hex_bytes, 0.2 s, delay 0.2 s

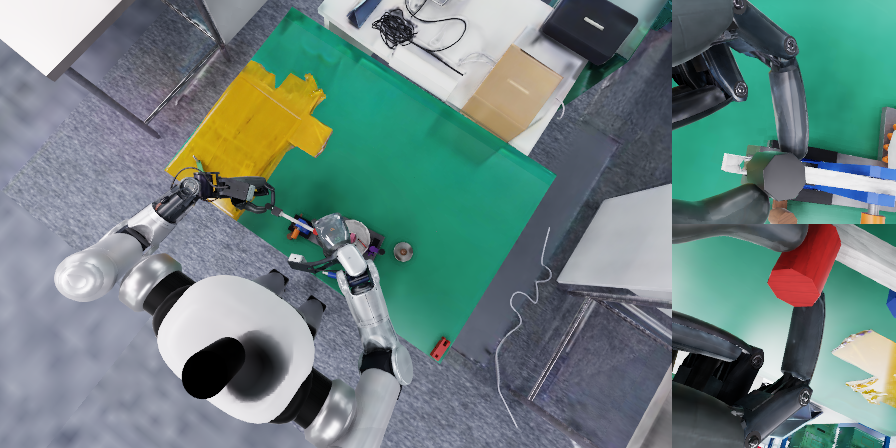R -52 964 103, -20 95 26, -27 -31 91, 18, tips 69 131 57, 54 126 141, 33 96 74, 11 104 76, -12 113 68. L -195 923 173, 59 42 -69, -78 5 -63, 16, tips 44 -128 81, 5 -127 145, -10 -96 73, -31 -98 75, -50 -97 68. Camera 1117, 1 99 13, 100 -1 0

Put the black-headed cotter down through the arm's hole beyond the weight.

800800800800800800E9B8008008008008008008008008008008008008008008007FF7FC7FB800800800EE7800800800800800800800800800800800800800800800
